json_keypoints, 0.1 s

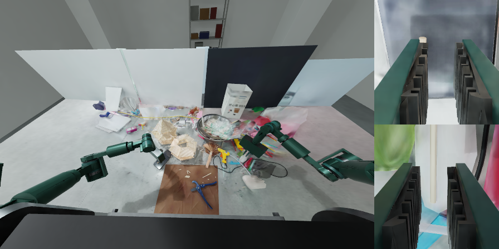R 444 -415 70, -1 1 -100, -75 -66 0, 13. L 403 261 64, 0 1 -100, -62 -78 0, 13. Base. Camera 59 0 844, 67 5 -74, 2 -100 -4
{"right": {"points": [444.4, -415.7, 189.9, 455.8, -404.0, 70.0, 431.3, -425.5, 70.0]}, "left": {"points": [403.7, 260.4, 183.9, 393.3, 248.2, 63.9, 413.6, 273.9, 63.9]}, "base": [0.0, 0.0, 0.000]}

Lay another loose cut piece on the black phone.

{"right": {"points": [431.9, -399.6, 217.2, 444.2, -389.5, 97.2, 419.4, -409.4, 97.2]}, "left": {"points": [380.3, 226.9, 188.3, 373.7, 213.0, 68.2, 387.4, 242.2, 68.4]}}
